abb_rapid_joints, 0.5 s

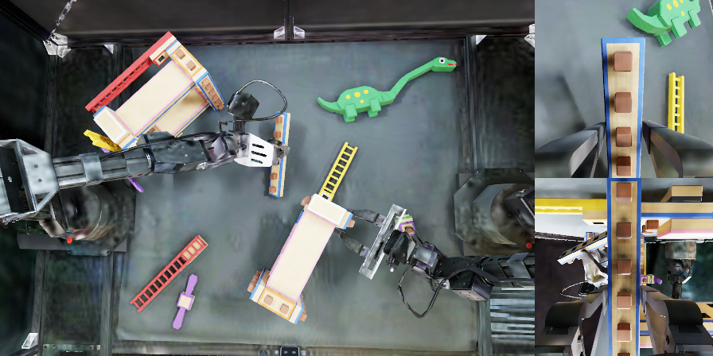R joints 31 9 60 65 -70 -19, -14 -101 113, 46 87 -19, -88 47 0, 31. L joints 19 10 35 -10 2 -49, 144 26 61, 21 -65 -73, -30 -76 58, 31. Camera -6 5 862, 10 6 -99, 0 -100 -6
T_ROB_R: MoveAbsJ [31.2,8.6,60.0,65.1,-69.8,-19.1], vmax, fine, tool0;
T_ROB_R: g_MoveTo 30.9;
T_ROB_L: MoveAbsJ [19.1,9.9,35.3,-10.2,2.1,-48.5], vmax, fine, tool0;
T_ROB_L: g_MoveTo 30.7;

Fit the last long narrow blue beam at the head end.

T_ROB_R: MoveAbsJ [31.1,9.6,60.0,64.7,-70.2,-18.1], vmax, fine, tool0;
T_ROB_R: g_MoveTo 0.0;
T_ROB_L: MoveAbsJ [19.3,9.7,41.2,3.7,-19.8,-56.0], vmax, fine, tool0;
T_ROB_L: g_MoveTo 0.0;
